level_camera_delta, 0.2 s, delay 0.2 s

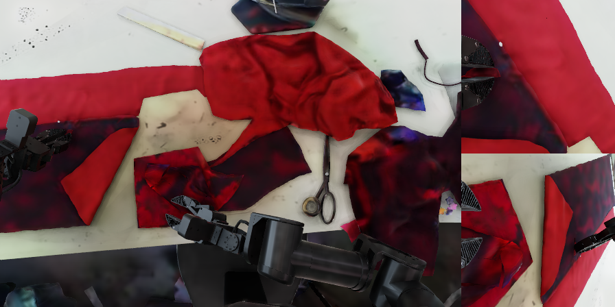R -145 961 -68, -72 64 26, 35 0 94, 34. L -455 987 128, 23 88 42, 88 0 -48, 13. Camera 1010, 0 100 8, 100 0 0

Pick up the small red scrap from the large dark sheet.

R507488497500500500501 L503487497499500500487
